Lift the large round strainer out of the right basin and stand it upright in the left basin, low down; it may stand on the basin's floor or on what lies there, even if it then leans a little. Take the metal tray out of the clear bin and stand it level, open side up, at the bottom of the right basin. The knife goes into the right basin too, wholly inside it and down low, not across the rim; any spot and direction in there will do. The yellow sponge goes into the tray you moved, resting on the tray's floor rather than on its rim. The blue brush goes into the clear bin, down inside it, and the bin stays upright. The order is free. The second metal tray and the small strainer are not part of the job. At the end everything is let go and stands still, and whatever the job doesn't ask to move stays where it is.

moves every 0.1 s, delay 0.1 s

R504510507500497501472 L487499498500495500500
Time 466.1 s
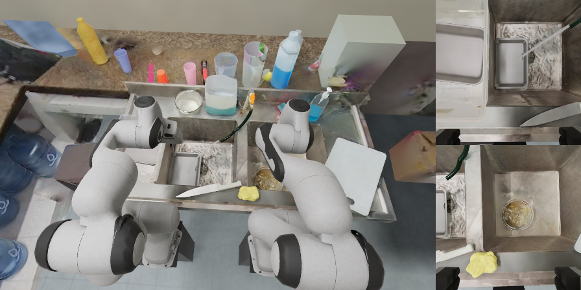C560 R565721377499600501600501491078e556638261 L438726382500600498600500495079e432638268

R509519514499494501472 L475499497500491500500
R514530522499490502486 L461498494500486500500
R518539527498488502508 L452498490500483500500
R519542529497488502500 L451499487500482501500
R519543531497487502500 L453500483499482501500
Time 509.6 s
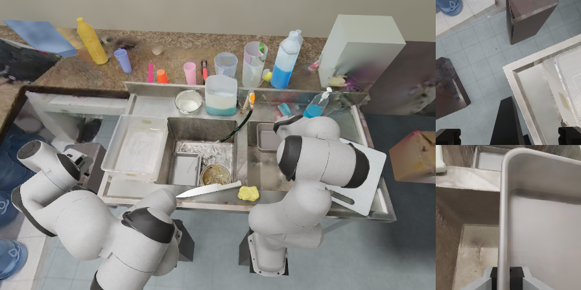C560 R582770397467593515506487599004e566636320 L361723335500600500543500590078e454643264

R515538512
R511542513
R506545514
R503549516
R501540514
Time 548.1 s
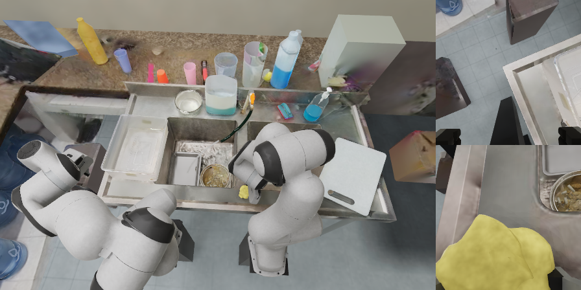C560 R538791351475593473500527596055e551638325 L361723335500600500543500590078e453643264

R496475505490501496500
R496484505495501498500
R496493505
R496498503
R497500503
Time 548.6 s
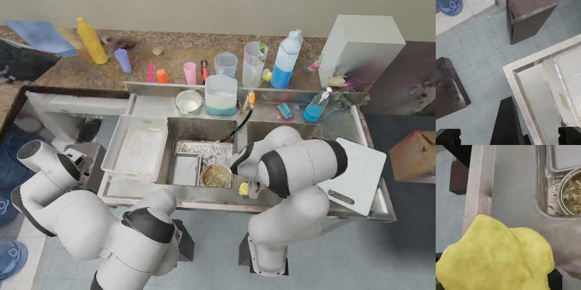C560 R537784351478591464502537593055e553634316 L361723335500600500543500590078e453643264

R497501503
R497501503
R497501504
R498501503
R499501503
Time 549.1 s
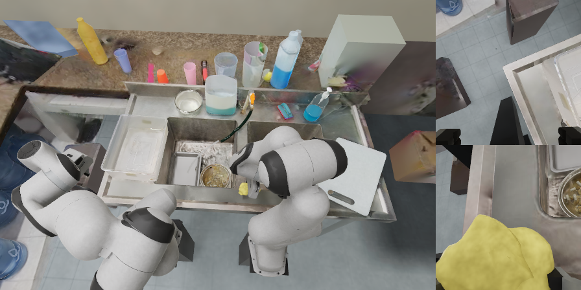C560 R537784352479591464502537593055e553634316 L361723335500600500543500590078e453643264

R500502501
R500502500
R500502500
R500502500
hold
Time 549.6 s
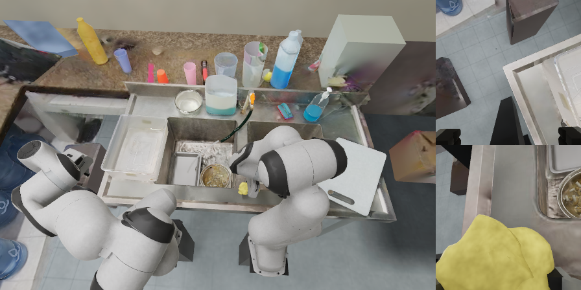C560 R537784352478591464502537593055e553634316 L361723335500600500543500590078e453643264

hold
hold
hold
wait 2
R507500511501501500500
R515500522502502500500
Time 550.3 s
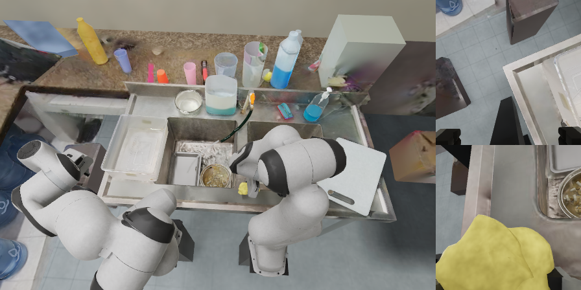C560 R537784352478591464502538593054e553635317 L361723335500600500543500590078e453643264

R523500533503503500500
R529500539503503500500
R530501540503503500500
R530502541503502500500
R530502541503501501500
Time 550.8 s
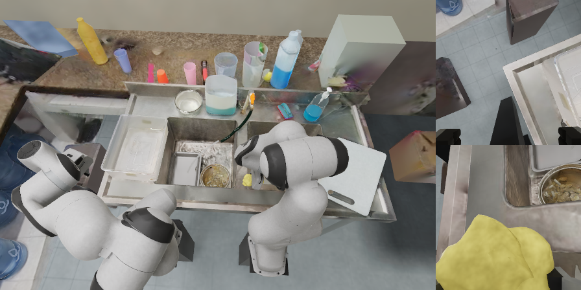C560 R544783364477592469507533594054e555636321 L361723335500600500543500590078e453643264

R530502541502501501500
R522503530
R523503530501500501500
R523503532502500501500
R527502537503500501500
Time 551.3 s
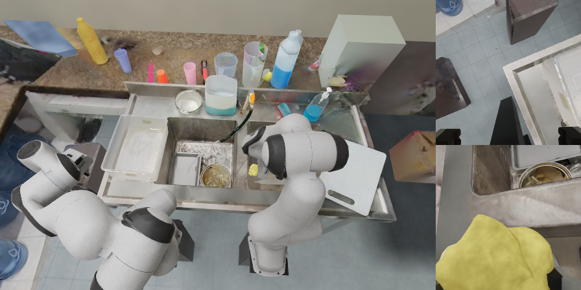C560 R552784378476593474510529595054e558638327 L361723335500600500543500590078e453643264

R522501529
R523501530502500501500
R524501532
R527501537502500501500
R522501529
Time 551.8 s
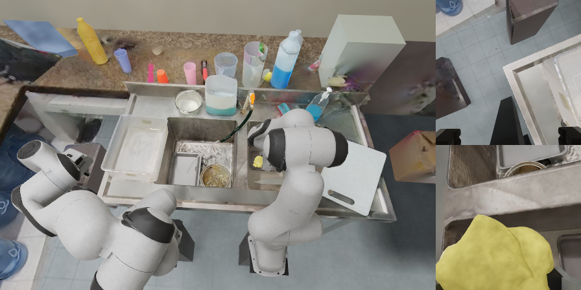C560 R559783390475594478513526596054e560641332 L361723335500600500543500590078e453643264

R523502531502500501500
R524503532502500501500
R527502538503500501500
R522502529
R523503531502500501500
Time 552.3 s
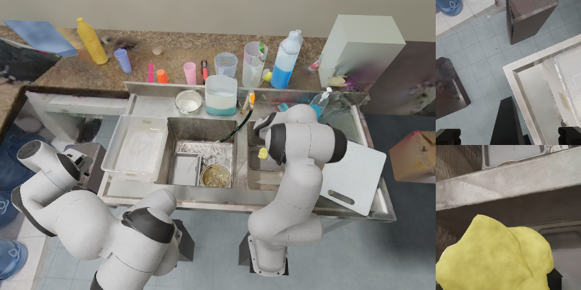C560 R567783403474595482516522596054e562645338 L361723335500600500543500590078e453643264

R524504533502500501500
R527504538503500501500
R522503530
R522509531502500501500
R522515532503501501500
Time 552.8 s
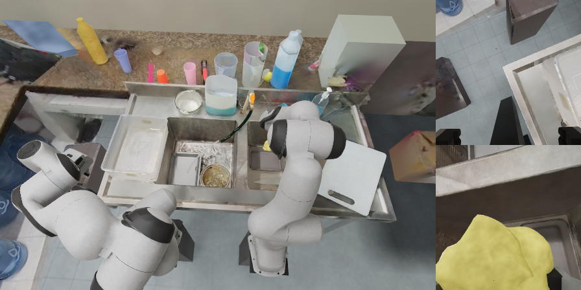C560 R575784414474596487518519597054e565649344 L361723335500600500543500590078e453643264

R524519537504502501500
R519516529503501501500
R517524527504502502500
R514531526505502502500
R514538528507503502500
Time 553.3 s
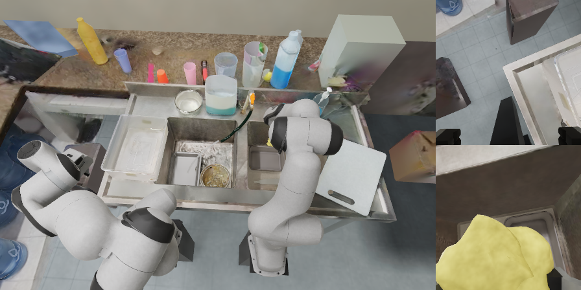C560 R582790424475596489521516596054e568656351 L361723335500600500543500590078e453643264

R510531523506502502500
R507536519506502502500
R505539516506502502500
R504544516507503502500
R503535513506502501500
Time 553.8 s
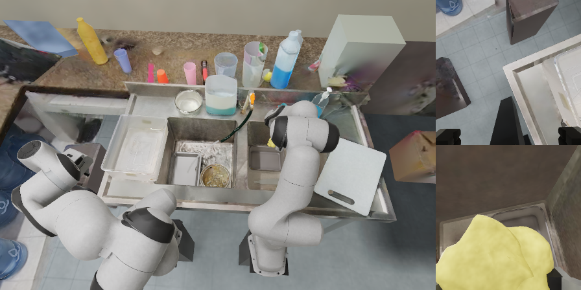C560 R585802429474596494524513596054e572666359 L361723335500600500543500590078e453643264

R502538510506503501500
R501539509507503501500
R500544509507503502500
R500534508506502502500
R501537507506502502500
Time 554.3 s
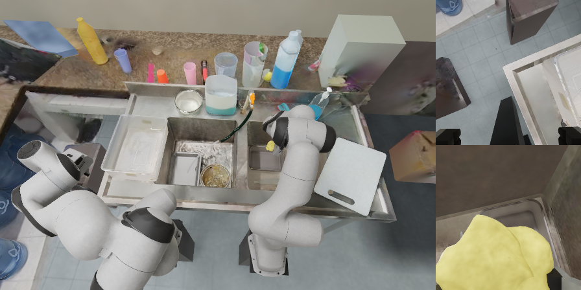C560 R586817430474596498527509596054e575676364 L361723335500600500543500590078e453643264

R501539508507503501500
R501544509508503501500
R501534508506503501500
R501537508506503501500
R501539509506503501500
